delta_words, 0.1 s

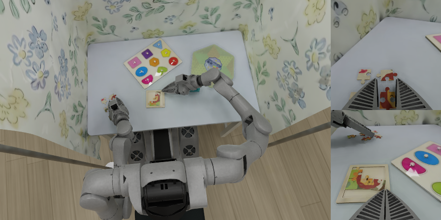R -19 1252 505, -79 61 2, 2 0 100, 0. L -312 1246 438, -36 62 70, 89 1 45, 35. Camera 1272, -1 96 29, 100 1 0

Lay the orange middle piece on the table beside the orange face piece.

R right 2 down 3 near 1 tipaway 0 L right 13 up 7 away 3 cw 2 open 3
